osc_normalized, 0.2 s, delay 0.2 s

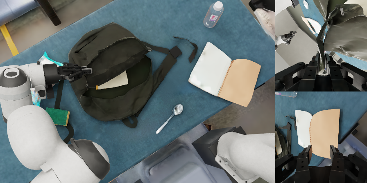R 131 -529 173, 53 35 -77, -64 -44 -64, 36. L 585 96 197, -33 -88 -33, 74 -2 -68, 11. Camera 250 79 1181, 16 -10 -98, -55 -84 0

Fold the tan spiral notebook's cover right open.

[0.000, 0.000, 0.000, 0.000, 0.000, 0.000, 0.16, 0.000, 0.000, 0.000, 0.000, 0.000, 0.000, 1.00]
